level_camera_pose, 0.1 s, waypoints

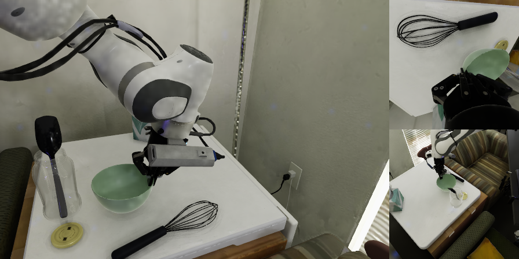R -90 413 520, -29 95 11, -91 -24 -35, 6. Camera 492, 2 45 89, 100 -4 0
R477603380471595511409476465006

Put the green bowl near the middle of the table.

R478605383472595515409479464000
